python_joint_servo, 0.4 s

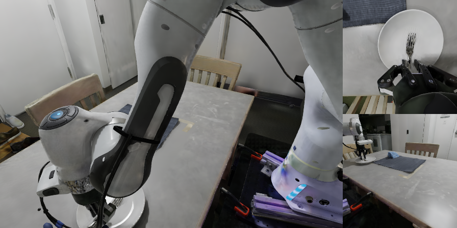R joints 24 35 13 -115 -15 149 -42, 472 368 30, 0 0 -100, -100 2 0, 38. Camera 161 515 569, 40 -72 -56, -87 -49 0
arm.servo_j([0.423, 0.614, 0.233, -2.005, -0.257, 2.593, -0.741])
arm.gripper.move(0.038)

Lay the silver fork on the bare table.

arm.servo_j([0.420, 0.609, 0.236, -2.009, -0.259, 2.593, -0.747])
arm.gripper.move(0.000)
